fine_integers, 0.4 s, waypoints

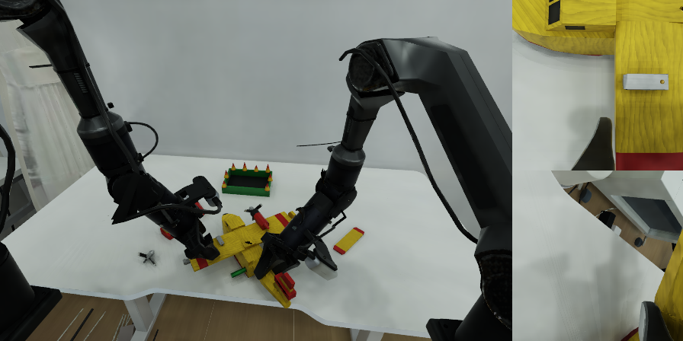R 180 -39 43, -40 58 -71, -41 58 71, 30. L 207 87 95, 28 -41 -87, -81 -59 1, 71. Camera -175 -57 511, 85 9 -52, 11 -99 0
18038,-3920,4267,8142,-25862,-10718,2995,20676,8718,9490,25166,-12783,6566,7072

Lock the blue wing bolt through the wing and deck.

18031,-3928,4263,8160,-25861,-10709,0,34121,13020,10601,23825,-12076,9778,2338
